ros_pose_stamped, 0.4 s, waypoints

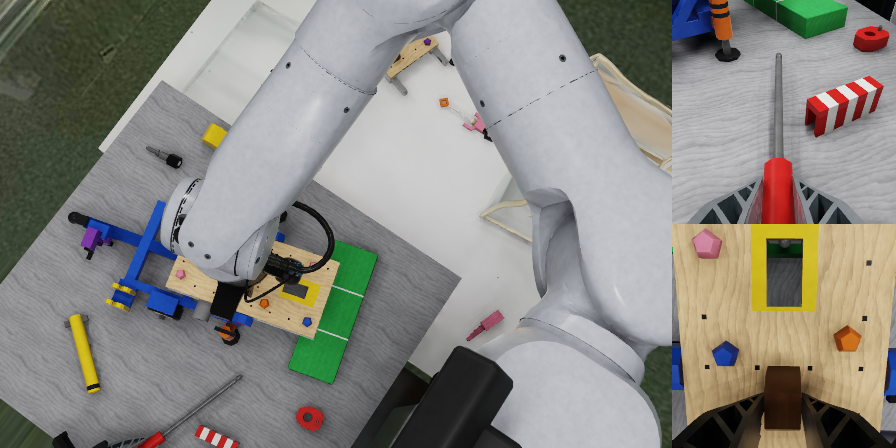R 309 -60 256, 0 1 -100, -26 96 1, 16. L 304 195 153, -27 -81 -52, -95 31 1, 15. Camera 124 22 1240, 13 -19 -97, -83 -56 0
right_pose: {position: {x: 0.3094, y: -0.0605, z: 0.2557}, orientation: {x: 0.133, y: -0.991, z: -0.006, w: 0.001}}
right_gripper: {position: 0.0160}
left_pose: {position: {x: 0.3040, y: 0.1945, z: 0.1534}, orientation: {x: 0.514, y: -0.705, z: 0.285, w: 0.397}}
left_gripper: {position: 0.0147}

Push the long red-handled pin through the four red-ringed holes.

right_pose: {position: {x: 0.3095, y: -0.0604, z: 0.2557}, orientation: {x: 0.133, y: -0.991, z: -0.005, w: 0.001}}
right_gripper: {position: 0.0000}
left_pose: {position: {x: 0.2901, y: 0.1857, z: 0.1956}, orientation: {x: 0.587, y: -0.626, z: 0.263, w: 0.440}}
left_gripper: {position: 0.0000}
